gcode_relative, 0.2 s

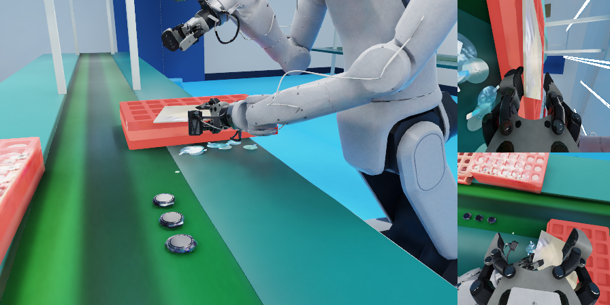R 458 -248 300, 82 12 -56, 16 -99 2, 121. L 369 -288 97, 43 -88 -19, -2 -21 98, 36. Camera 654 769 366, -32 -89 -33, -94 33 0

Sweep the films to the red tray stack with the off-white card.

T2 G91 G1 X-0.5 Y-0.2 Z-0.3 A0.0 B0.4 C-0.1 S38.1
